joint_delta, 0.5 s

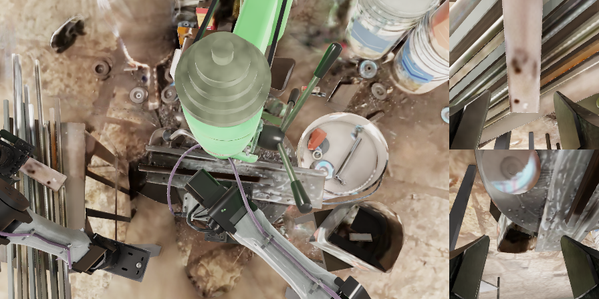R joints 62 115 96 -68 5 -39, 201 -1 102, 10 1 -100, 98 19 10, 87. L joints 64 112 65 -24 -5 -13, 159 648 -11, 7 32 -94, 98 -22 -1, 75. Camera 119 24 965, 25 8 -96, 29 -96 0

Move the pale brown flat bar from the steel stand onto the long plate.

R514548540499432402501 L500500500500500500501
